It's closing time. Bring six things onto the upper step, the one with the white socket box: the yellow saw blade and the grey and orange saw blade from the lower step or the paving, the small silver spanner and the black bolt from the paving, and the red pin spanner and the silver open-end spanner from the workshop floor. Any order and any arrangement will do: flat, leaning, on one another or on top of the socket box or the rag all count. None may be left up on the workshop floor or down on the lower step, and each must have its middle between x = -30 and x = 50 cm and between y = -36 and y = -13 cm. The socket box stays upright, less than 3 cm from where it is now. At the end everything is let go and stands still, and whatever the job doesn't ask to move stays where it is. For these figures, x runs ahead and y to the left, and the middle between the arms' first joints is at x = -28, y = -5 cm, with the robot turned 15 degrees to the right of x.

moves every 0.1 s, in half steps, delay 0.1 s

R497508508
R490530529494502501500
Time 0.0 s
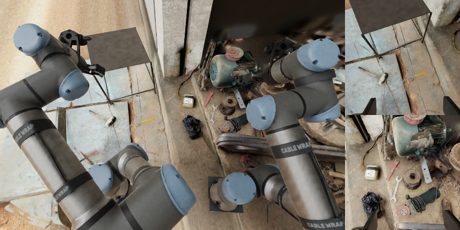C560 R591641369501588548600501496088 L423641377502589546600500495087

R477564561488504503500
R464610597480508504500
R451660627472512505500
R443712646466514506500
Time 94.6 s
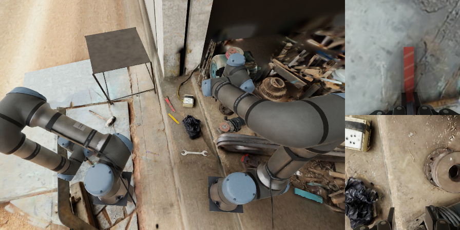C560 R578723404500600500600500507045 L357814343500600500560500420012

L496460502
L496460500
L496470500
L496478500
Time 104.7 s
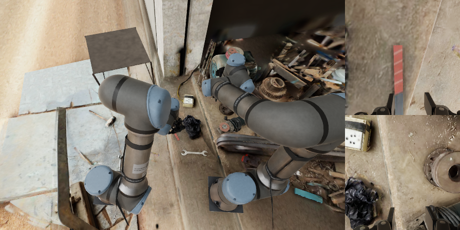C560 R578723404500600500600500507045 L506773376500600499411500454043

L492494501
L492492501
L494492501
L496494502
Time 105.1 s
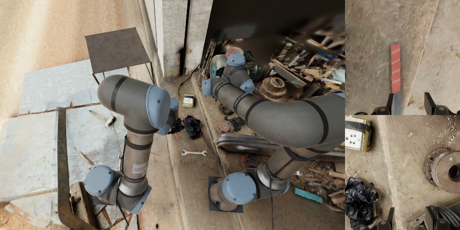C560 R578723404500600500600500507045 L505772376500600499411499454043

L496494502
L498496502
hold
hold
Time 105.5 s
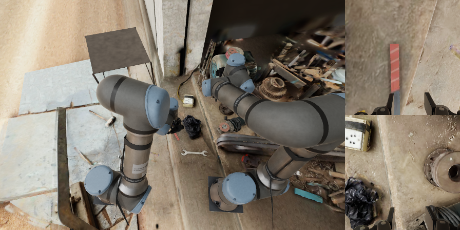C560 R578723404500600500600500507045 L505772376500600500411500454043

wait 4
L496502502500498500500
L487502510498490500500
L468504522496480500500
L448508537494466501500
L424510554492450501500
L397514567488436503500
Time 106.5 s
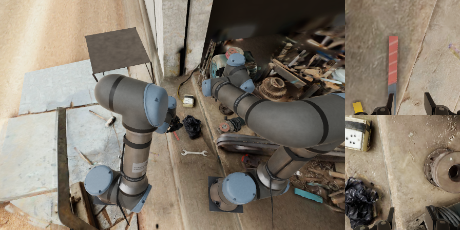C560 R578723404500600500600500507045 L501772379500600498416499446043

L370518576486420504500
L345520584484406504500
L319520585481394506500
L293522584479382507500
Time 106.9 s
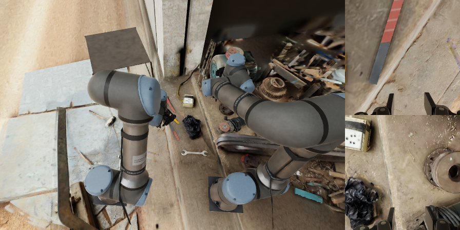C560 R578723404500600500600500507045 L484774389500600492439494421043

L270522577477372507500
L248522565475362507500
L302516544478392505500
L286516532476386505500
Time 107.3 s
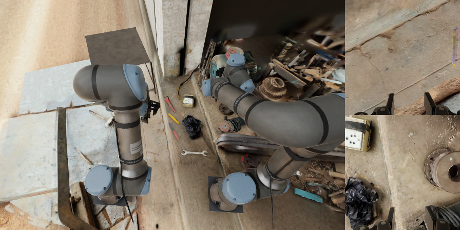C560 R578723404500600500600500507045 L457776398503599484488484402043

L270516516474378505500
L238516502471362508500
L288514496474388505500
L272512478472380505500
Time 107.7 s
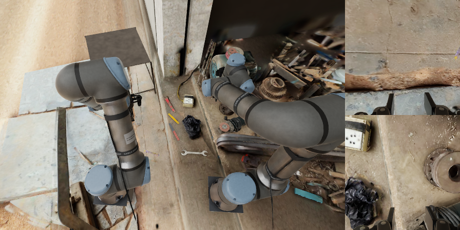C560 R578723404500600500600500507045 L429777401511597477537474411043

L259512457468372506500
L232510432462356505500
L285508440470384504500
L276506419466376502500
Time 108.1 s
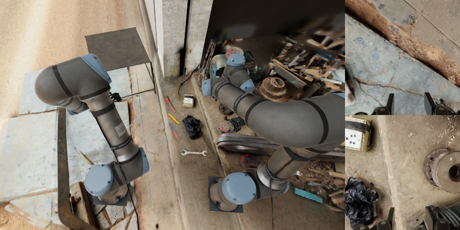C560 R578723404500600500600500507045 L400778396522594473577466446043

L273506395462370503500
L322504411470396500500
L309504386464386498500
L304502365461378497500
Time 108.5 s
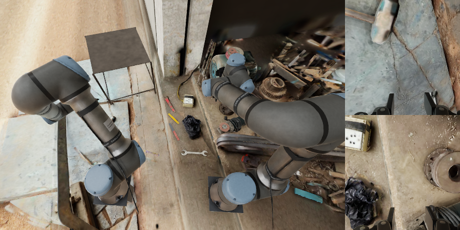C560 R578723404500600500600500507045 L376779385534590475593463493043

L292500334455366495500
L336500363463392496500
L340498344461388493500
L350496331459386491500
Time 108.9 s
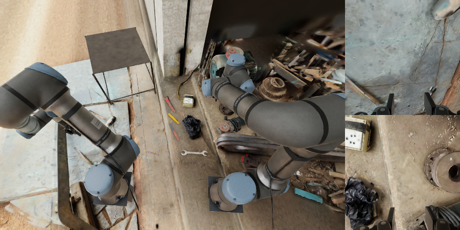C560 R578723404500600500600500507045 L353778368547586481583465544043

L350494309456378487500
L356492292454374484500
L369490284453374482500
L387490284455380479500
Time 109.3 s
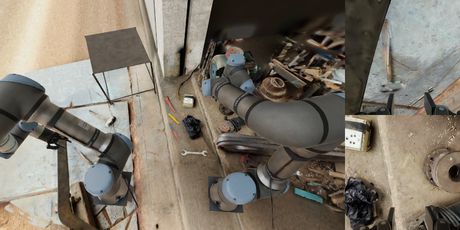C560 R578723404500600500600500507045 L335777345558581492548473584043

L408490292457390477500
L426490306461400477500
L442490324465410478500
L457492346471422479500
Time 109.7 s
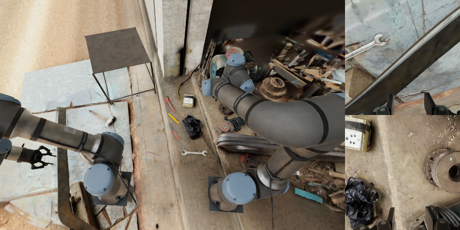C560 R578723404500600500600500507045 L324776320566575507503487599043

L468492369476436483500
L477494396482450484500
L487498425486464488500
L492500453491476493500
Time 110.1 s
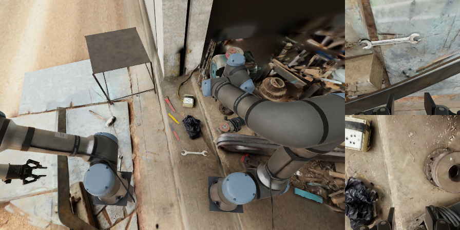C560 R578723404500600500600500507045 L320774305568572517477498597043

L497502474495486495500
L499502488498492498500
L499502494
hold
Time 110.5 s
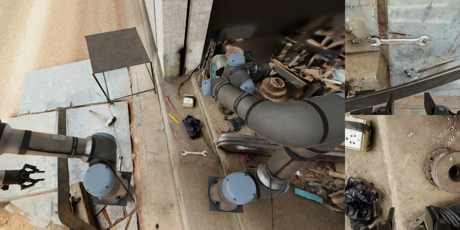C560 R578723404500600500600500507045 L319774302568571520472500596043

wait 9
L502510502
L506522501
L508532501
L510538503
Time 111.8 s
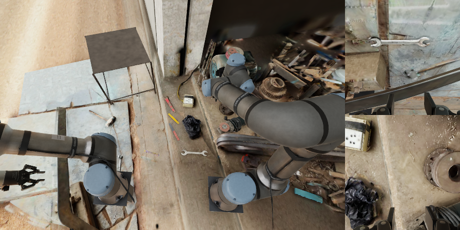C560 R578723404500600500600500507045 L320776302568571520471500596043

L512542501
L512544501
L512546501
L512546501
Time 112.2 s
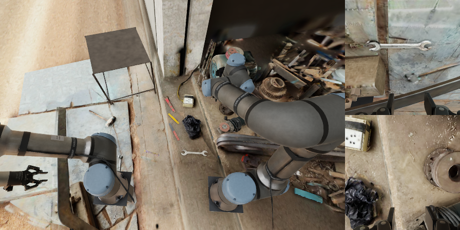C560 R578723404500600500600500507045 L321781302568571520471500596043

L512546501
L512546501
L512546501
L512546501
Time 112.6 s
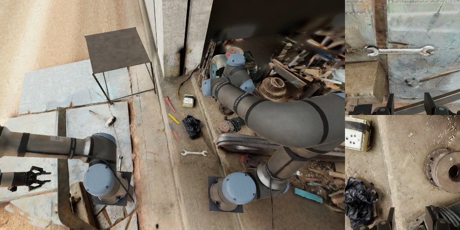C560 R578723404500600500600500507045 L323787302568571520471500596043

L514544500
L516544502
L518544502
L521542504
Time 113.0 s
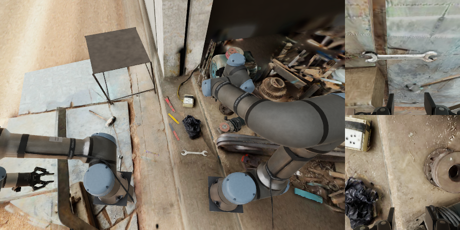C560 R578723404500600500600500507045 L324792303568571520471500596043

L521542504
L523542503
L525540505
L525540507
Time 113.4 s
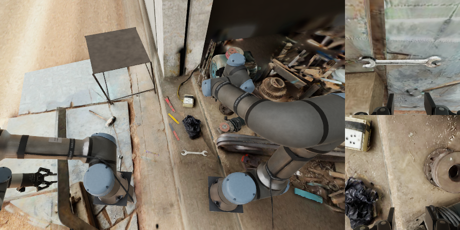C560 R578723404500600500600500507045 L327797303568571520471500596043

L527538507
L529536508
L523528507
L523526507
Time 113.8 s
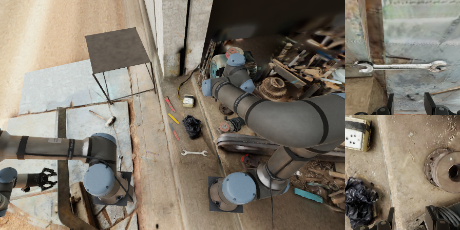C560 R578723404500600500600500507045 L330802304568571520471500596043

L521524507
L519520506
L519520506
L519520506
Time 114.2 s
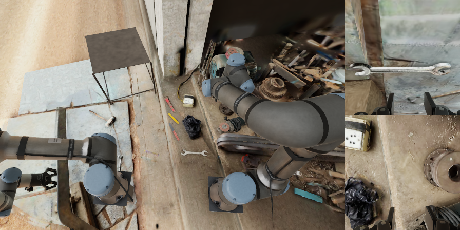C560 R578723404500600500600500507045 L333804305568571520471500596043

L519520506
L515516504
L515516504
L513516504
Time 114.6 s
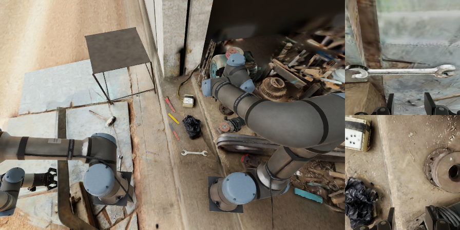C560 R578723404500600500600500507045 L335807305568571520471500596043

L513516504
L513514504
L511514505
L510512503
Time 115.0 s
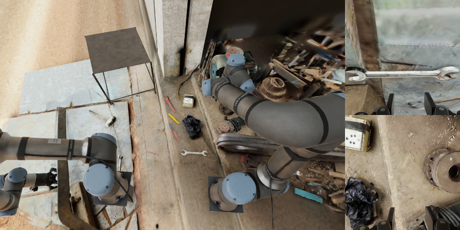C560 R578723404500600500600500507045 L336808306568571520471500596043

L508512503
L508510503
L506510503
L506508503
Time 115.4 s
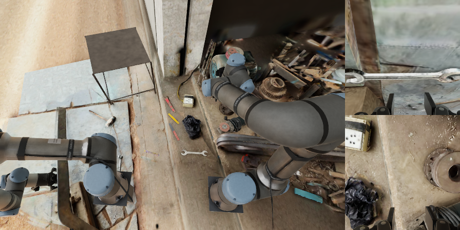C560 R578723404500600500600500507045 L338810306568571520471500596043

L506508501
L504506501
L504506501
L504506501
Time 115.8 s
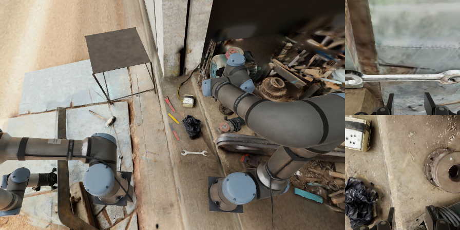C560 R578723404500600500600500507045 L338811306568571520471500596043

L504506501
L504508501
L504508501
L504508501
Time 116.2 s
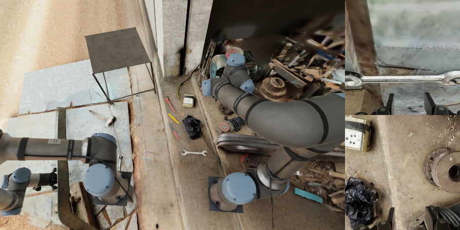C560 R578723404500600500600500507045 L339811306568571520471500596043

L504506501
L504506501
L504506501
L502504502
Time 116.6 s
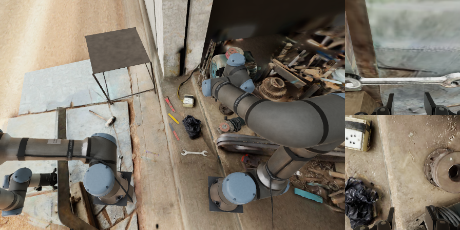C560 R578723404500600500600500507045 L339812306568571520471500596043

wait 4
L500504500
L500508500
L498508500
L496510499
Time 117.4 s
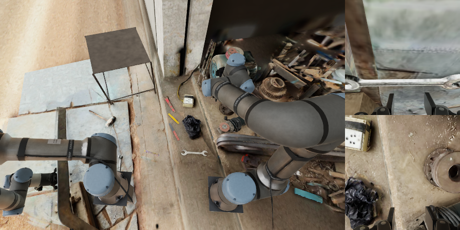C560 R578723404500600500600500507045 L340813307568571520471500596043

L488506497
L481504496
L475502495
L473500495
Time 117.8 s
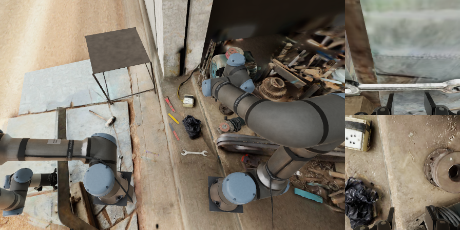C560 R578723404500600500600500507045 L338814306568571520471500596043

L471500493
L469500494
L465500492
L461502493
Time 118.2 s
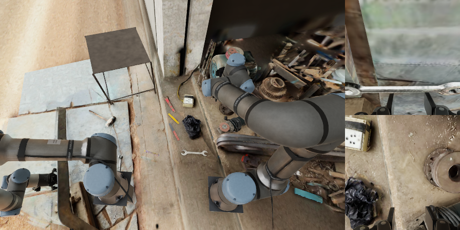C560 R578723404500600500600500507045 L335814306568570520471500596043

L457502491
L454502489
L452502490
L450502490
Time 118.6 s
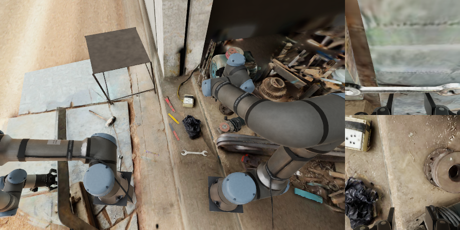C560 R578723404500600500600500507045 L332814305568570520471500596043

L500500500500500500500
hold
L508498501
L512500503
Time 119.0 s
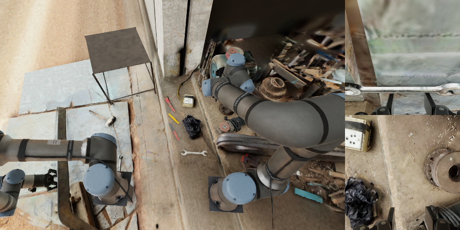C560 R578723404500600500600500507045 L330813305568570520471500596043

L512500503
L508498501
hold
hold
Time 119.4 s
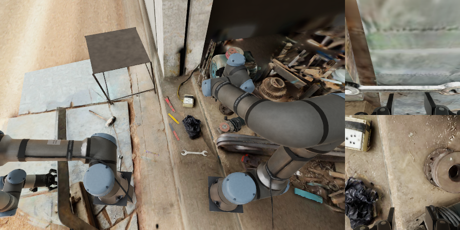C560 R578723404500600500600500507045 L332814305569570520471500596043

L498496498
L496498499
hold
hold
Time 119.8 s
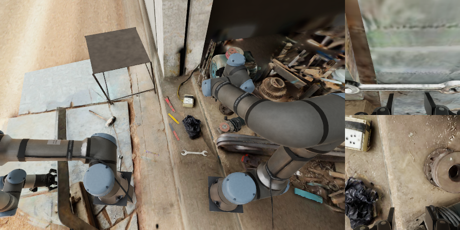C560 R578723404500600500600500507045 L332813305568570520471500596043

hold
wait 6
L504500501502500498500
L506500501501500494500
L508500501503500492500
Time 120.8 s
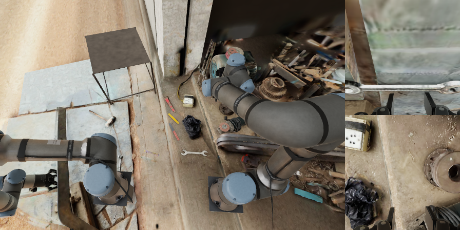C560 R578723404500600500600500507045 L331813305568570520471500596043

L510500501503500490500
L508502501503500492500
L506502501503502492500
L506504501503502490500
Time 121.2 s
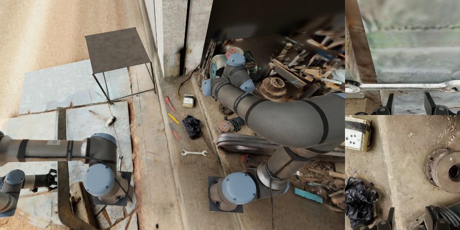C560 R578723404500600500600500507045 L332813305571567521471500596043

L504504501503502492500
L502506502501502494500
L502504502
L502504502
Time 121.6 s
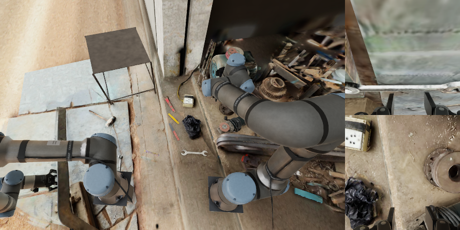C560 R578723404500600500600500507045 L333814305573564521472500596043

hold
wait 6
L494500499
L488500497
L481500496500500504500
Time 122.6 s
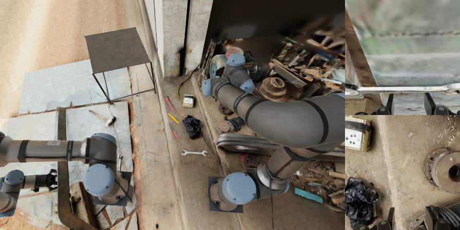C560 R578723404500600500600500507045 L333814305574564521472500596043

L479498496
L475500495
L471500495499500506500
L469500494499500506500
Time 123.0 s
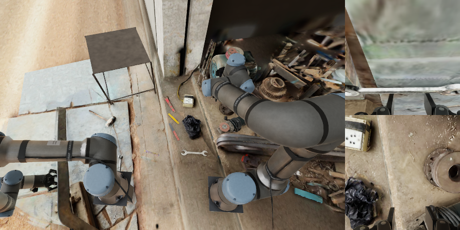C560 R578723404500600500600500507045 L331814305573565521473500596043

L469500494499500506500
L500500500500500500500
hold
L512500503
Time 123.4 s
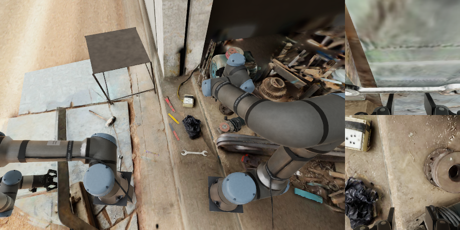C560 R578723404500600500600500507045 L330814305573565521473500596043

L514500502
L512500503
L508500501
hold
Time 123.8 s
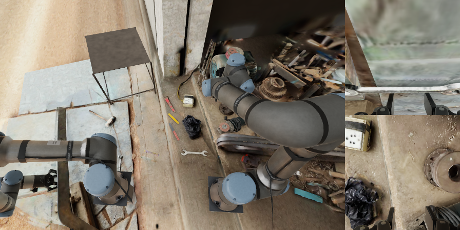C560 R578723404500600500600500507045 L331814305573565521473500596043

hold
hold
hold
L498488500500500500540
L496478499500500500540
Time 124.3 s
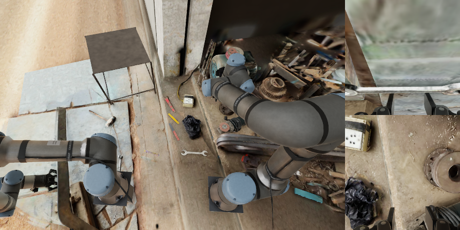C560 R578723404500600500600500507045 L332814305573565521473500596043

L494470499500500500540
L492466497500500500540
L487464496500500500534
L483464494500500500518
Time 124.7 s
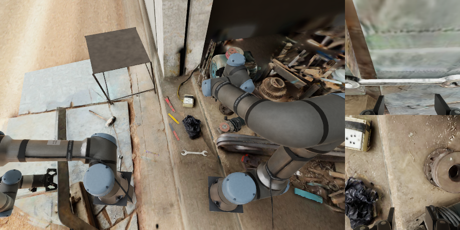C560 R578723404500600500600500507045 L331811305573565521473500596084

L481464492
L479464493
L477464493
L477464493
